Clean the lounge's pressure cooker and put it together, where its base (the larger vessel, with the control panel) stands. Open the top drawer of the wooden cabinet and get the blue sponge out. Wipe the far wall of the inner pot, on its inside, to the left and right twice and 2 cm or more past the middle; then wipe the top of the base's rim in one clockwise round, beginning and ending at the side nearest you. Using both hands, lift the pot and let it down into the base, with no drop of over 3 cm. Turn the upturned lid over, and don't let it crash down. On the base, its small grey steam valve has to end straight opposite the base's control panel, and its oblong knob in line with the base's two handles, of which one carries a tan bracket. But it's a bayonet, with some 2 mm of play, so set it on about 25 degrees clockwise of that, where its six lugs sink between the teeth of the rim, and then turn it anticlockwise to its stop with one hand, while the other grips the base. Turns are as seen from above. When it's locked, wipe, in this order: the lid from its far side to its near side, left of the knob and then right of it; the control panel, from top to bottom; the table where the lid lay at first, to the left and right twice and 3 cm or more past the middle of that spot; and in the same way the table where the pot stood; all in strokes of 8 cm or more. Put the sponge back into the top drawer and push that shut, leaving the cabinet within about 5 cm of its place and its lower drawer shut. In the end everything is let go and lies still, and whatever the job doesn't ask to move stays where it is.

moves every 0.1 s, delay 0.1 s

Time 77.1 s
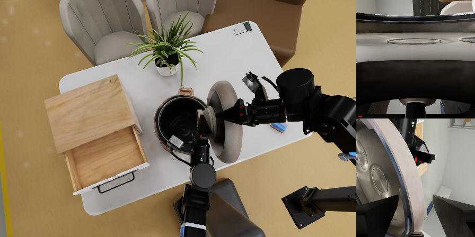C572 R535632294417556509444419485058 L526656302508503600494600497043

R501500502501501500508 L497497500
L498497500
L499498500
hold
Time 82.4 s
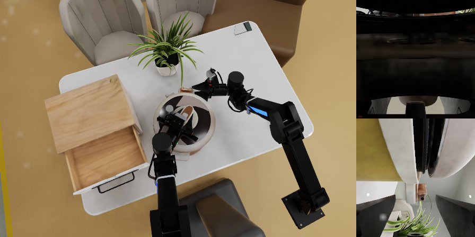C572 R522714351400506502494400501063 L517690318550519585414500551043

R479502502 L497512502502497500490
R488502502499502500460 L499515500
R496501502499502500460 L499517499
R501500504499502500460 L498515499
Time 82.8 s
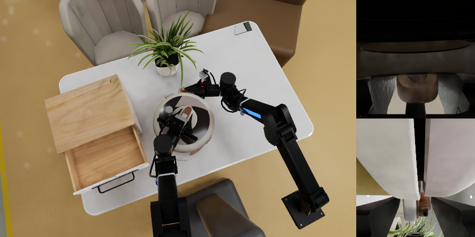C572 R515714351400505502495400501041 L516693319549515586413497550042

R502505503497502499467 L498514498496499499490
R502505503497502499467 L498515498495498500490
R502505503498502499467 L498515498495498500490
R502504503498502499490 L498515498495498500490
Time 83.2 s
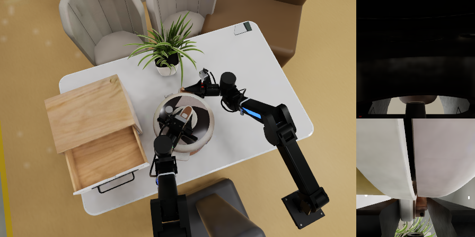C572 R515714351400505502495400500034 L517693319549513586413496550042

R502504503498502499490 L498515498495498500490
R502504503 L498514498495498500490
R501504503 L498513498496499500490
R501504503 L498513499496499500490
R501503503 L498512499496499500490
R501503503 L498512499495499500490
R501503503 L498512499496499500490
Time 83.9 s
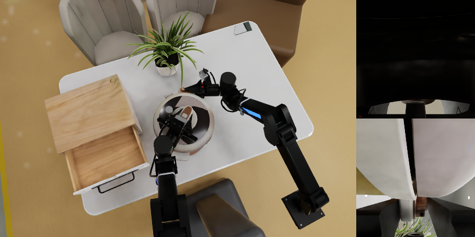C572 R515714351400505502495400500034 L517693319549513586413496550042

R501503503 L498511499496499500490
R500503502 L498510499496499500490
R500503502 L498510499496499500490
R500503502 L498510499496499500490
R500503502 L498509499496499500490
R500502502 L498509499496499500490
R500502502 L498509499496499500490
R500502502 L498509499497499500490
R500502502 L498509499497499500490
R501502502 L498509499497499500490
R501502502 L498509499497499500490
R500502502 L498509499497499500490
R500502502 L498509499497499500490
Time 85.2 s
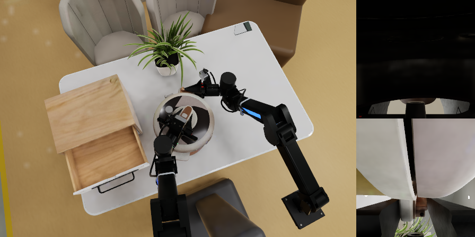C572 R515714351400505502495400500034 L517693319549513586413496550042

R500502502 L497509499497491500490
R500502502 L495509499497483500490
R500502502 L491508501496475499490
R500502502 L490509500496474498490
R500502502 L490508499496474497490
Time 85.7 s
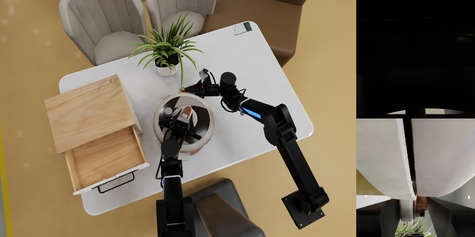C572 R515714351400505502495400500034 L516693319532513594406494533043

R500502502 L490508499496475497490
R500502502 L490508498497475496490
R500502502 L490507497497475496490
R500502502 L490507496497475496490
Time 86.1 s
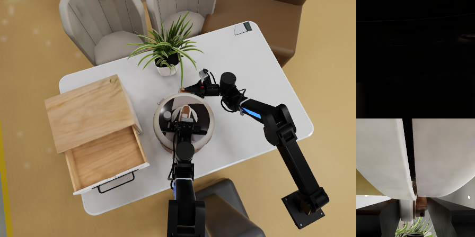C572 R515714351400505502495400500034 L514693320504513599400494505044

R500502502 L490507496497476496490
R500502502 L492506496498484497490
R500502502 L494506495499489497460
R500502502 L495506495499493497460
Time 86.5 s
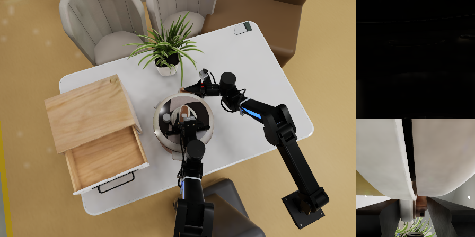C572 R515714351400505502495400501034 L513694320485514598401494486047

R500502502 L495506495499494497460
R500502502 L495506495499494497460
R500502502 L495506495499494497490
R500502502 L495506495499494497490
R500502502 L495506495499494497490
R500502502 L495506495499494497490
R500502502 L495506495499494497490
R500502501 L495506495499494497490
R500502502 L495506495499494497490
R500502502 L495506495499494497490
R500502502499501499527 L499496498500504498521
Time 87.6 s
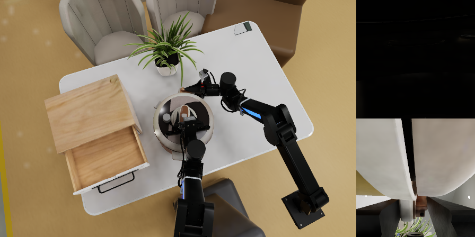C572 R515714351400505502495400501034 L513694320485514598401494486047

R500502502499501499527 L503486500500514500521
R500500499502499500522 L508483501500521499517
R499488489508492504500 L511479502502522497500
R513482487509490505500 L510475489504515496500
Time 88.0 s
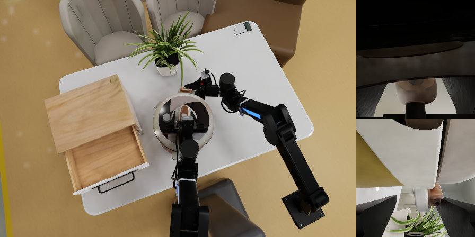C572 R516719355401510512491401510060 L512693319498518598400491500066

R526483486508490504500 L508473476504508496500
R542485486509491502500 L503470470500501489500
R553486488511492500500 L500470469495496482500
R561491486518492497500 L492476471490489473500
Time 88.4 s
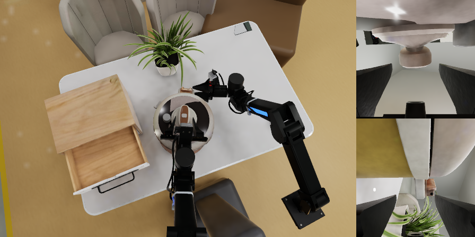C572 R528718353401511509490401505061 L513687310505522598400496506066

R562492483525491494500 L485485474485484468500
R558497476528490494505 L478491474484480465500
R557502474527491494505 L475490473485478465500
R557506473527492495505 L474490473486476467500
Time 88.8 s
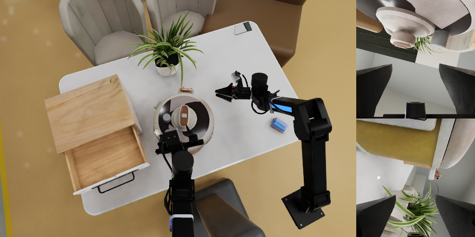C572 R555722349403522512476404484064 L505684299494543590406528480066

R556505474527493495500 L474489473486474468500
R555504474527493496500 L474490472487472468500
R555504475526493496500 L475490470488471469500
R554503476526494496500 L476490470489470470500
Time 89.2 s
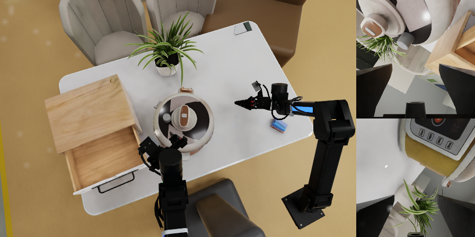C572 R579730340407533517463416460067 L493682289483566573433547443066

R554503476526495496500 L478489471490469471500
R553503478527495495500 L479489471490468473500
R554503479527496493500 L479491471490467474500
R554503480527497492500 L479492471490466475500
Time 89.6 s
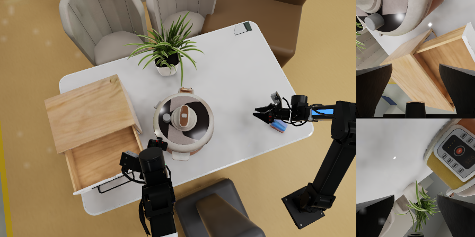C572 R603738330412541525452435441067 L482680277481584552477547415066

R554503481527497492500 L479492471491465476500
R554503482528496492500 L482492473492466478500
R553506481527496491500 L484491476493468480500
R553506481526497490500 L493493487497480487500
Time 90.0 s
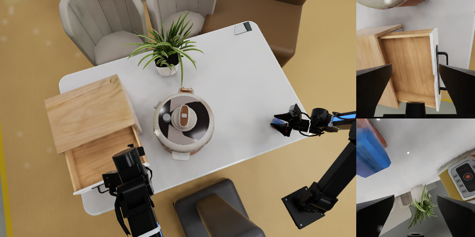C572 R627744321420548536444461427067 L472679266487595529525532408066

R553505483527497489500 L501494497501491494500
R543502488524497492500 L504494503504496497500
R533499492521498494500 L503493505504497498500
R514492500515498498500 L502493505504497498500
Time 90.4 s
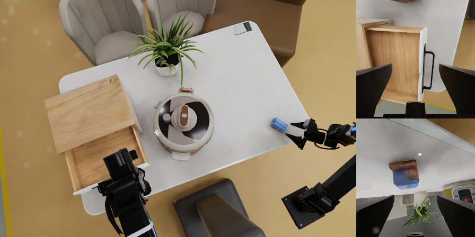C572 R647751311428552546441489420067 L471679263490597523536525410066

R502488506510499501500 L502493505504497499500
R496487509507499504500 L501495504504498499500
R496487509506500504500 L501496503503499500500
R496487509506501505500 L500498501
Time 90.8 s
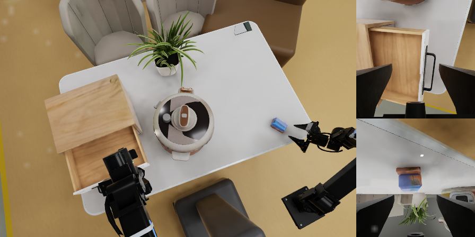C572 R650752310429553547443496418067 L471677264491596526538527412066

R496487509506501505500
R497487508505501504500
R498491506504501503500
R499494504503500502500
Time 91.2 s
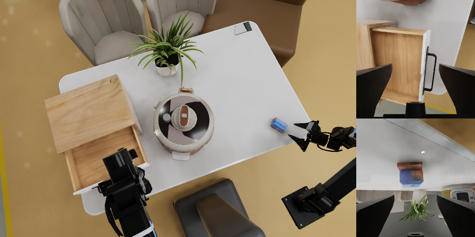C572 R650750311428549549442497418067 L471677264491596526539528412066

R499497502
hold
hold
hold
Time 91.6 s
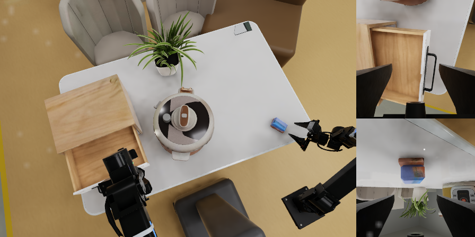C572 R649749312428547550442498418067 L471677264491596526539528412066

R503513503
R505526505
R495529508499499500500
R485523512
R481517516
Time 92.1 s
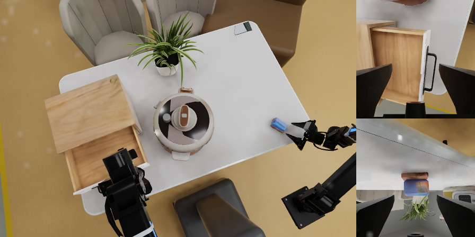C572 R649757315427547549443498418067 L471677264491596526539528412066

R482515515
R489510508500501500460
R496505502500501500460
R500502499499501500460
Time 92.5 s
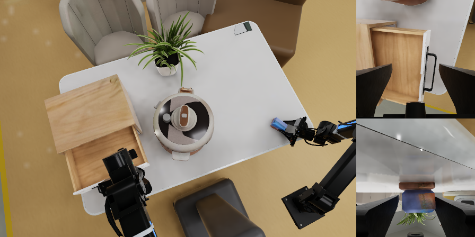C572 R643761319427547549444499417044 L471677264491596526539528412066

R501502499499501500465
R501502499499501500465
R501502499500500500465
R501502499
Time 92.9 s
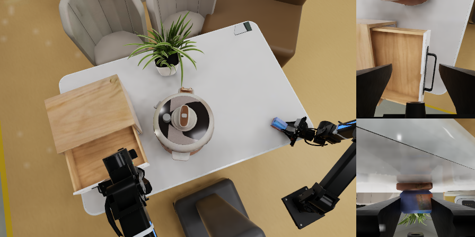C572 R643761319427547549444499417036 L471677264491596526539528412066

hold
hold
hold
hold
R500484499
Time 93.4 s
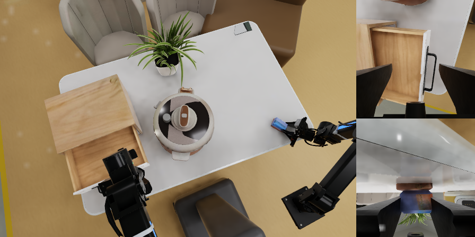C572 R643761319427547549444498417036 L471677264491596526539528412066

R500468499
R492450498494499497490
R483442495488497494490
R466444490487492494490
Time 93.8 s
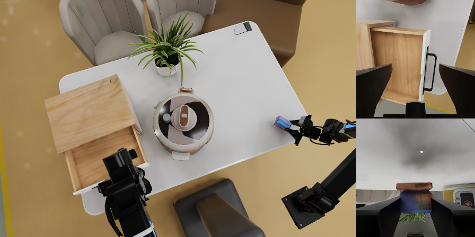C572 R642748319428551546445497417036 L471677264491596526539528412066

R454451484489488494490
R446457479490486495490
R445458479492487496490
R445460478492488497490
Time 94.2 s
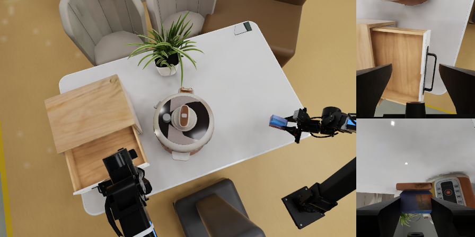C572 R624728314426561527459490409036 L471677264491596526539528412066

R445462477492489497490
R445462476492490497490
R445462475491490497490
R445463475491492497490
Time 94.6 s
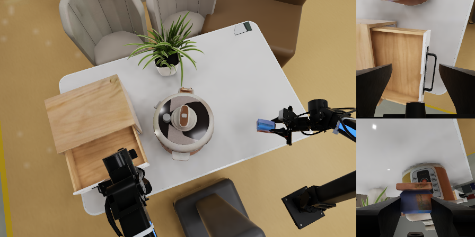C572 R601713306425565509474483405036 L471677264491596526539528412066

R445463476491493497490
R445461478492494497490
R445461479492494497490
R444462479494495497490
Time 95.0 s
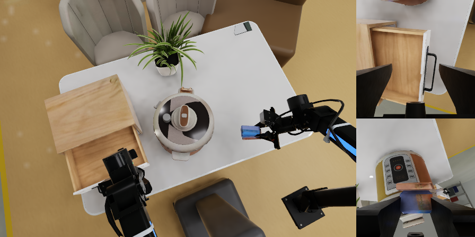C572 R579699297427568492486473405036 L471677264491596526539528412066

R444463480496496497490
R442464482499496498490
R441464485502497498490
R438467488505498499490
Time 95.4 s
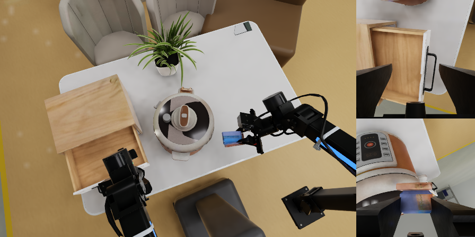C572 R556686289431570482494470405035 L471677264491596526539528412066

R437470491507499500490
R434473497511500501490
R432475501514501502490
R429481507518504504490
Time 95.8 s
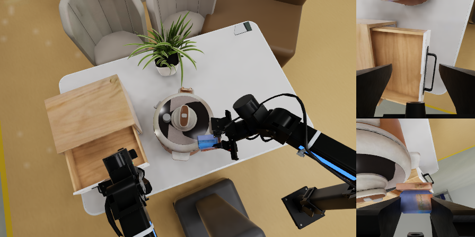C572 R531676285433572485499479402035 L471677264491596526539528412066

R428485511519506505490
R428493519520512506490
R430499525520517507490
R436511533518528506490
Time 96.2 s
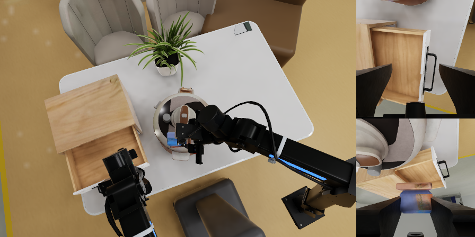C572 R504675288431572506492501400035 L471677264491596526539528412066

R443519539515536507490
R459525541508543506490
R472527541504546506490
R484524537501544506490
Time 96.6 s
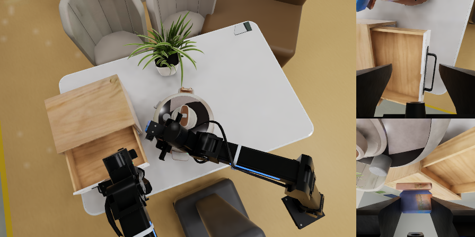C572 R486687301442568545452516414035 L471677264491596526539528412066

R491523530499540505490
R497511518499524504490
R503502507500511502490
R500492504502504503490
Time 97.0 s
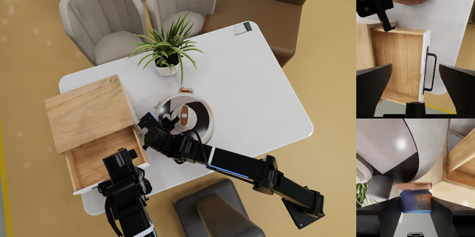C572 R483697309462568563423515438035 L471677264491596526539528412066

R498491504503503504490
R498492503503503503490
R498491503502503503490
R498492502502502503490
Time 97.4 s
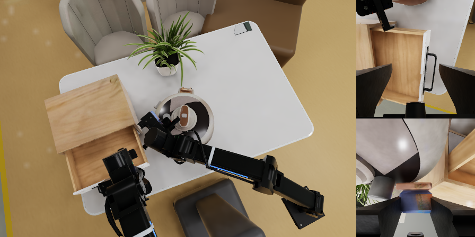C572 R483696310463567565421514440035 L471677264491596526539528412066

R499498501
hold
R499498500
hold
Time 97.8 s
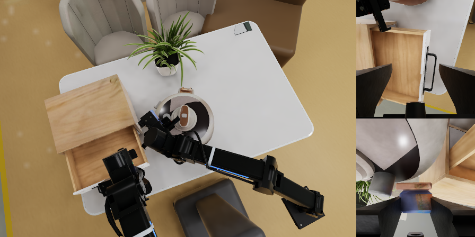C572 R483695310463565566421514441035 L471677264491596526539528412066

R500503502500502500490
R500509504500504500490
R501515504500505499490
R503519503499505498490
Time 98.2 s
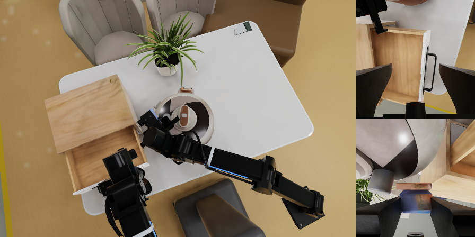C572 R482696311464564568419513444035 L471677264491596526539528412066

R502512502499503499490
R501506501
R505504495501495499490
R508504489503489498490
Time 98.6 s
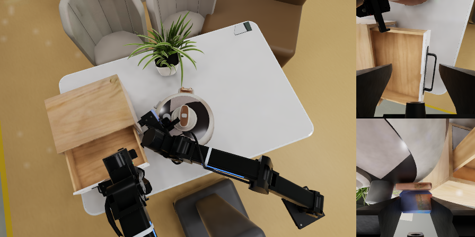C572 R483699311466564568417513446035 L471677264491596526539528412066

R510502482504483497490
R511504478504480497490
R513504475504475499490
R516505474505472499490
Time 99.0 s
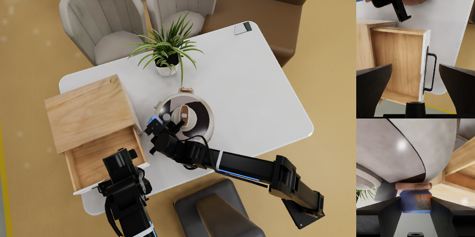C572 R487698305453561564429518432035 L471677264491596526539528412066

R520506472505468500490
R523507470505465501490
R523508470505467501490
R523508472504470501490
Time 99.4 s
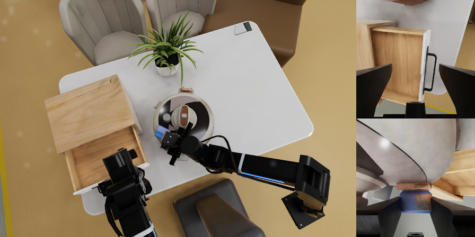C572 R495698295430555546459522412035 L471677264491596526539528412066

R515508482502481500490
R506506491501491499490
R501493490500496499490
R501480486499497499490
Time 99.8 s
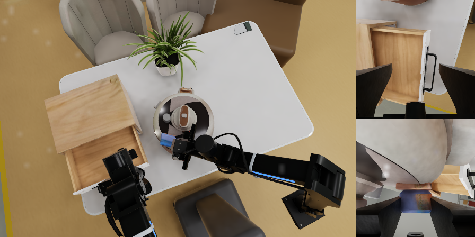C572 R500699290422553533476524406035 L471677264491596526539528412066

R504462492494499504490
R508449503490502510490
R518452524490510512490
R525460538491516512490
